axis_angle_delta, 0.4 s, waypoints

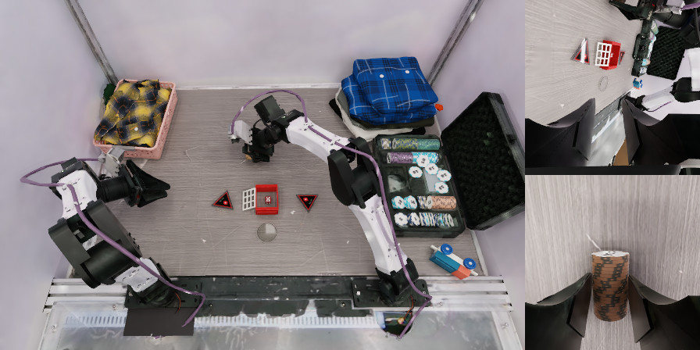R 442 63 26, 12 62 -78, 99 0 16, 38. L 244 304 159, 53 -71 -46, 18 -44 88, 33. Camera -179 21 955, 50 2 -87, 0 -100 -2

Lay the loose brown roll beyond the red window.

right position: -0.2 0.3 0.2; rotation: 0.65 0.48 0.59 0.7; gripper: 2.6
left position: 0.0 0.0 0.0; rotation: -0.75 0.21 -0.63 0.1; gripper: 3.4
